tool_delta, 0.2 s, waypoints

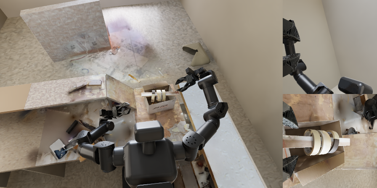R 272 1078 766, -71 71 -3, -4 0 100, 60. L -114 1003 542, 77 -63 -5, 17 28 -95, 28. Camera 1356, -2 84 55, 100 3 0

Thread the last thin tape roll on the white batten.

done
